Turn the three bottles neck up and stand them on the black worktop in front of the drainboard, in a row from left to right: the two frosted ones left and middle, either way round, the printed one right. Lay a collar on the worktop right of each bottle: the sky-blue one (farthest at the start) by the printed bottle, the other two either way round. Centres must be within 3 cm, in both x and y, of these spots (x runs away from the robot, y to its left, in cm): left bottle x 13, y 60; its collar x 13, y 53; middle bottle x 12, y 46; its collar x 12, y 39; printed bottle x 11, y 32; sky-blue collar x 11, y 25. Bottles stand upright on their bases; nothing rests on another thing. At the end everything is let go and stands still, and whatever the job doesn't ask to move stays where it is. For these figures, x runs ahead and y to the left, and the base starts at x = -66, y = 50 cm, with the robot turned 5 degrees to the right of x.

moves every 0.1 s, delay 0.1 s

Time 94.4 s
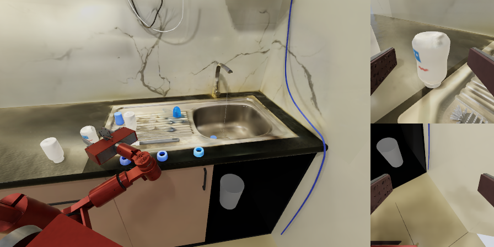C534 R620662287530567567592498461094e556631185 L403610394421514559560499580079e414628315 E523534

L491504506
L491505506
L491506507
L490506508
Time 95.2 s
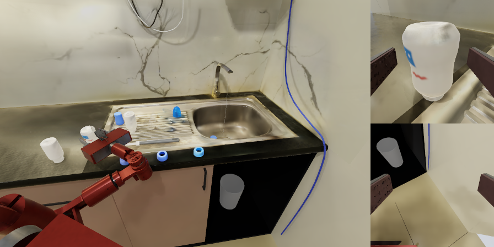C534 R620662287530567567592498461094e556631185 L395615400421514559560499580079e408628315 E523534

L491506507
L495503503500500500460
L499501500500500500460
L500500500500500500474
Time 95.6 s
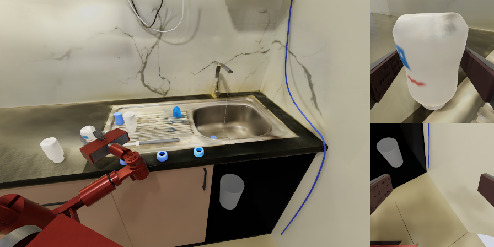C534 R620662287530567567592498461094e556631185 L393617401421514559560499580049e406628315 E523534

L500499500500500500487
L500499500500500500488
L500500500500500500488
hold
L500481500
L500463500
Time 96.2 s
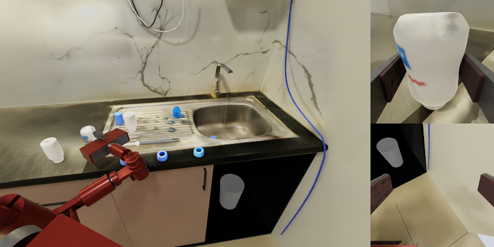C534 R620662287530567567592498461094e556631185 L393615401421515559560501580049e407627316 E523534

L500456501
L500456500
L500455500
L500456500
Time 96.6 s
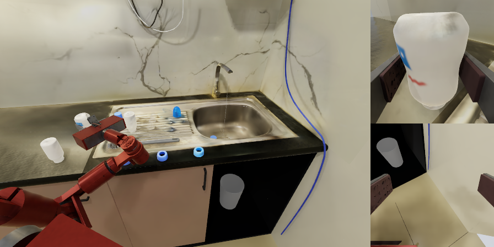C534 R620662287530567567592498461094e556631185 L393596401420514559560500580049e409622324 E523534

L501456500
L501455501
L500455501
L500455500
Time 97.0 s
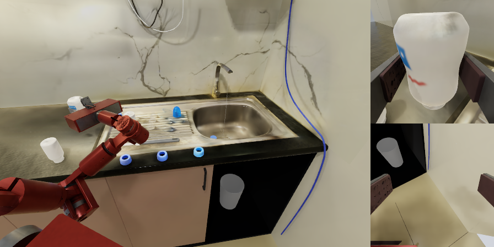C534 R620662287530567567592498461094e556631185 L393578401420514559559500580049e411613333 E523534

L500475500482503514490
L500492500463507527490
L500499500458508531490
L500498500459507531490
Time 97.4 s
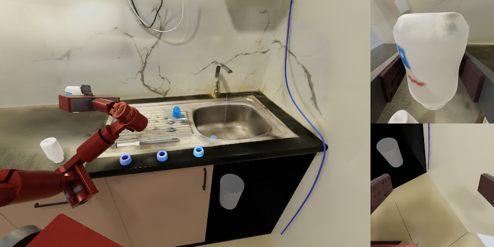C534 R620662287530567567592498461094e556631185 L393571401421514559557552563048e408605340 E523534

L499499500458507532490
L499499500458507531490
L499499500458507531490
L500499500458508531490
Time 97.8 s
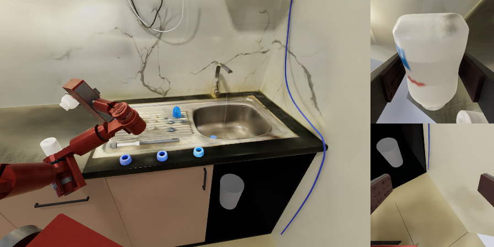C534 R620662287530567567592498461094e556631185 L393571401421514559523597507048e400598344 E523534

L500499500458508531490e489485506
L499498500458507532490e491486505
L500499500477504518490
L500499500496501504490
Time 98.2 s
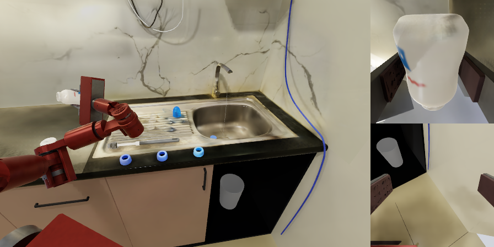C534 R620662287530567567592498461094e556631185 L393571401421514559482588456048e396592346 E523534

hold
hold
hold
L504502502499501501490e503502499
L515509507497504504490e510511497
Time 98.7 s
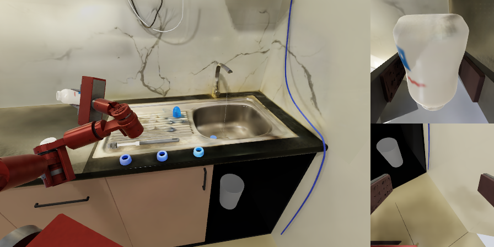C534 R620662287530567567592498461094e556631185 L393571402421513560482588456048e398594345 E523534

L531518512494508509490e519523492
L547526514492512514490e527534485
L561533513491515518490e534541478
L573538508490517522490e538545470
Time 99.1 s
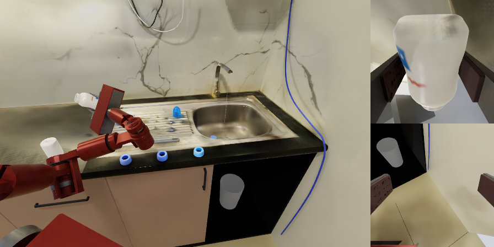C534 R620662287530567567592498461094e556631185 L412581407430505571457577452048e407605339 E523534

L583540500489518525490e541546461
L591539491490519527490e542543454
L595536481491520528490e540539449
L595533473492519528490e538532446
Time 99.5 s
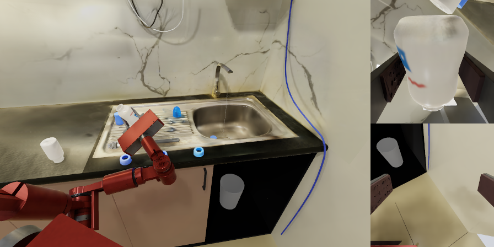C534 R620662287530567567592498461094e556631185 L450597404453493588419544461048e424622322 E523534

L591528467494518527490e535525446
L583522464495517525490e530518450
L570516466497514520490e525511458
L553510472498510515490e519505469
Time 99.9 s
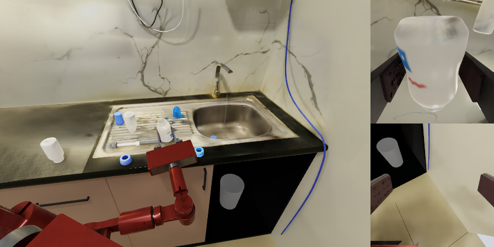C534 R620662287530567567592498461094e556631185 L485606391479486597402509481048e436631303 E523534

L531505483499506509490e512502481
L511502494500502503490e504500493
L502500499
hold
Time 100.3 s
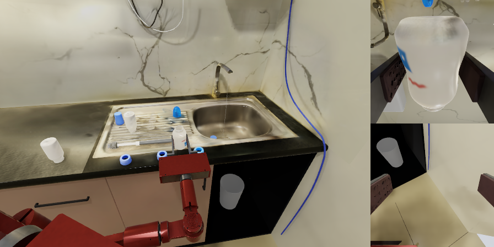C534 R620662287530567567592498461094e556631185 L493608386486486598401500486048e440632297 E523534

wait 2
L500506500
L500512500
L500514500
L500512500
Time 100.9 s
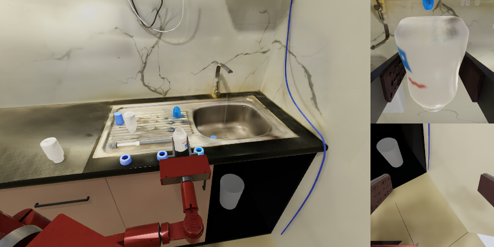C534 R620662287530567567592498461094e556631185 L493611386486486598401501486048e440632296 E523534

L501512500
L501513501
L500514501
L500512500
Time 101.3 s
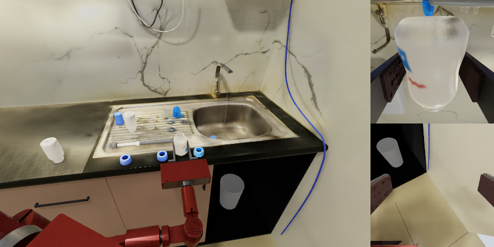C534 R620662287530567567592498461094e556631185 L494617386486486598401501486048e439632296 E523534

L500509500
L500506500
L500503500500500500526
L500501500500500500526e498499505
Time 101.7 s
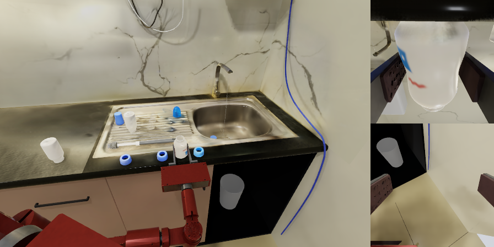C534 R620662287530567567592498461094e556631185 L493620386486485598401500486059e439632296 E523534

L499500500500500500514e498499505
hold
hold
hold
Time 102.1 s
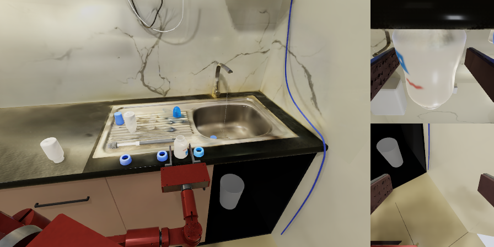C534 R620662287530567567592498461094e556631185 L493620386486486598401500486073e439632297 E523534

L501482495500500500508
L502465490500500500508
L502453486
L502447484
L502445483500500499513
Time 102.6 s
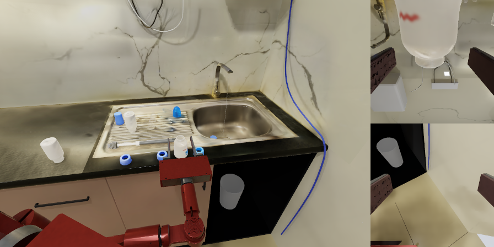C534 R620662287530567567592498461094e556631185 L494602381486486598401499485081e442631296 E523534

L503444484500500499513
L502468491
L500491497
hold
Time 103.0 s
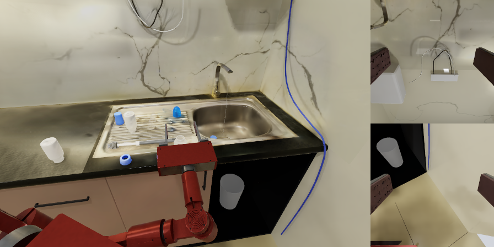C534 R620662287530567567592498461094e556631185 L494587377486485598401501486093e447629296 E523534

hold
hold
L486505506498497500500e496501502
L449519520494487499500e486503507
L401533530490475498500e473506513
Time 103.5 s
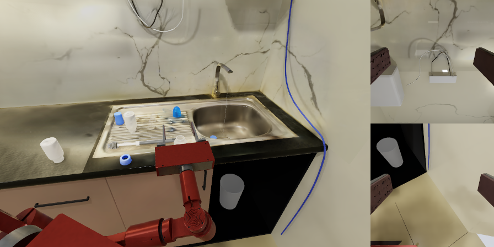C534 R620662287530567567592498461094e556631185 L485592380477490597403500477093e442630298 E523534

L363538528487466496500e461507517
L342535513486461494500e455505520
L338527492488459492500e451502520
L352518474492460491500e452499518
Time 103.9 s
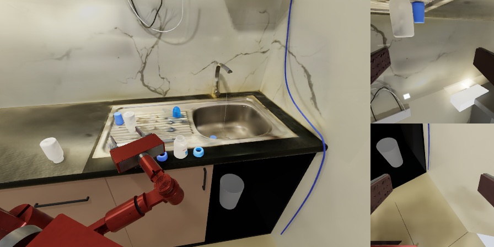C534 R620662287530567567592498461094e556631185 L421607386430511570429499429093e427632304 E523534

L379510464495465491500e458496516
L413503465497474492500e467495512
L451500477499485494500e480496507
L483499491500494498500e493498503
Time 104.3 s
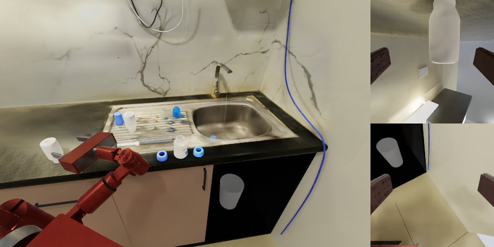C534 R620662287530567567592498461094e556631185 L382610373410524536463501407093e413631309 E523534

L497500498
L500500500
hold
hold
L495502502500500499484
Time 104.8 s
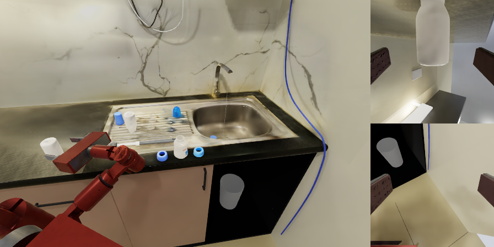C534 R620662287530567567592498461094e556631185 L381610372410524536463501407093e411631310 E523534

L490504503500500500484
L488505504500500500494
L488506504
L491504503
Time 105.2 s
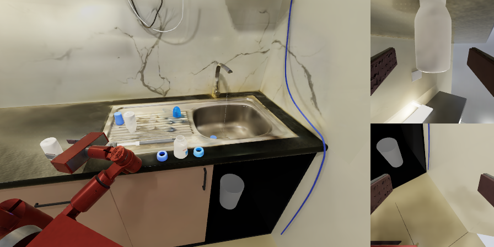C534 R620662287530567567592498461094e556631185 L377612374410524536463501407079e408631309 E523534

L491505503
L489506504
L488507505
L489506504
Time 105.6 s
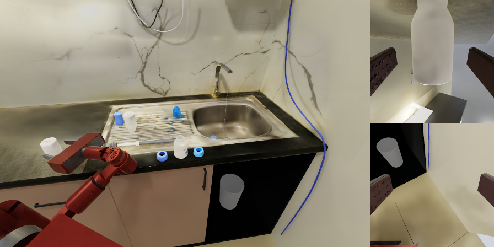C534 R620662287530567567592498461094e556631185 L373614376410525536463501407079e405632307 E523534

L490506504
L489506505
L488506505
L489506504
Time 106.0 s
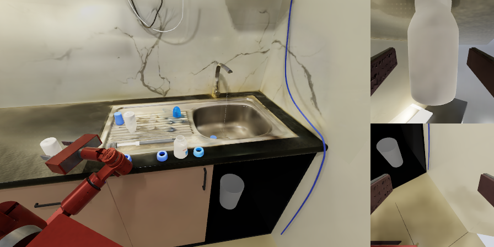C534 R620662287530567567592498461094e556631185 L368617378410525536463501407079e402632306 E523534

L494503502500500500460
L499500500500500500460
L500500500500500500471
L500500500500500500485
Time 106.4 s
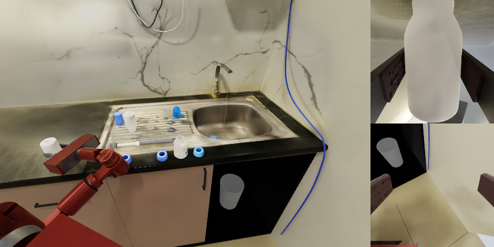C534 R620662287530567567592498461094e556631185 L367618378410525536463501407048e401632305 E523534

L500499500500500500486
L500500500500500500486
L500500500500500500486
L500481500
L500463500
L500451501
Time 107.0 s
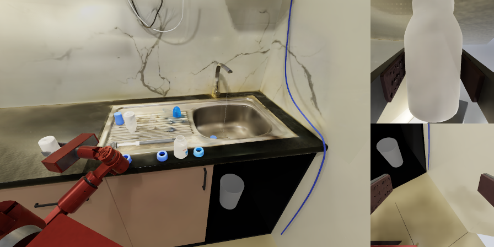C534 R620662287530567567592498461094e556631185 L367611378410525535463500407048e401630309 E523534

L500444501
L500466500522495492490
L500490500543489483490
L500501500547487481490
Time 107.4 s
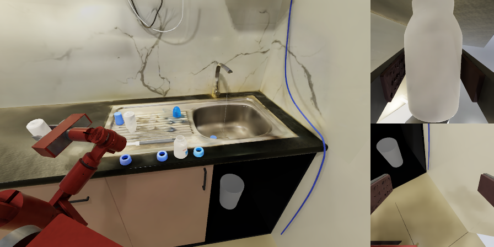C534 R620662287530567567592498461094e556631185 L367596378410524536473534410048e405626317 E523534

L500501500548487481490
L500500500547487481490
L500500500547487481490
L500500500548487481490e522504491
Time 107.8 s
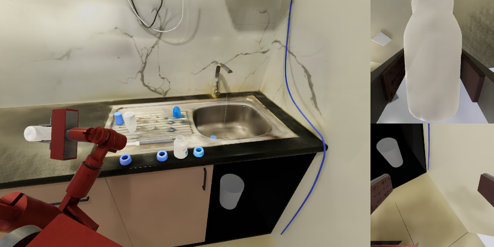C534 R620662287530567567592498461094e556631185 L366596378410524536507590457048e414628314 E523534

L500500500548487481490e521503491
L501500500547488481490
L501500500547488482490
L500500500547487481490
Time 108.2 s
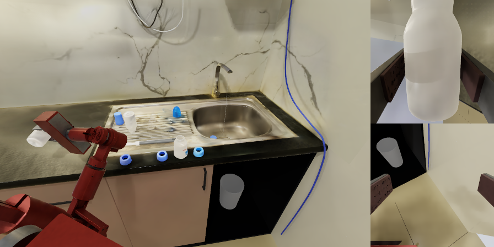C534 R620662287530567567592498461094e556631185 L367596378410524536536588531048e421629311 E523534

L500500499547487481490
L500500500548487481490
L500500500547487481490
L500500500547487481490
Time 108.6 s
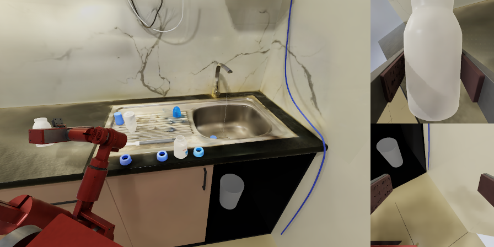C534 R620662287530567567592498461094e556631185 L366596378410524536542530586048e426629309 E523534

L501500500548487481490
L501500500526493490490
L500500500505499498490e495501500
Le494501501
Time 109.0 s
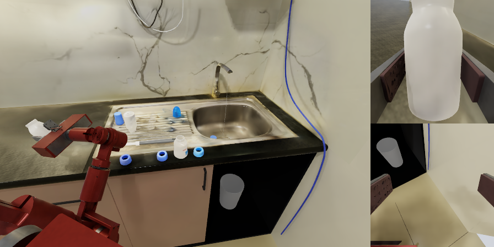C534 R620662287530567567592498461094e556631185 L366597378410524536533486593048e429629309 E523534

hold
hold
hold
L502498501500501501490e497501499
L507494505502502504490e491503498
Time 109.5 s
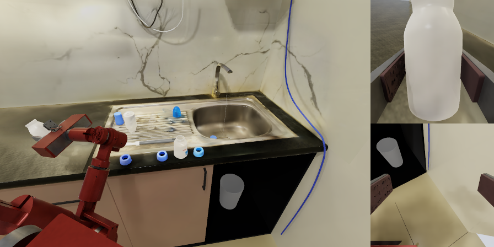C534 R620662287530567567592498461094e556631185 L367596378410524536534486593048e427630308 E523534

L514489509504504508490e482505496
L522487512506507512490e474508493
L531489513507510514490e467509490
L540494512507513516490e463508489
